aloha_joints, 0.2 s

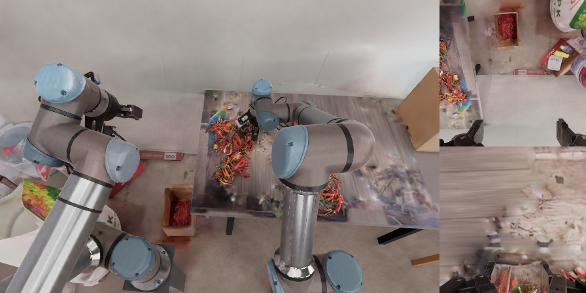R joints 99 -57 95 -127 -90 -78, 610 -78 13, -1 0 -100, -100 5 1, 58. L joints 73 -127 113 -102 -81 -15, 368 374 410, 48 1 -88, 0 100 1, 88. Camera -111 47 1011, 54 3 -84, 6 -100 0
[1.268, -2.217, 1.969, -1.783, -1.414, -0.256, 1.00, 1.722, -1.000, 1.662, -2.221, -1.579, -1.358, 0.66]

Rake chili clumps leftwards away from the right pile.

[1.268, -2.217, 1.969, -1.783, -1.414, -0.256, 1.00, 1.724, -1.000, 1.659, -2.220, -1.578, -1.356, 0.66]
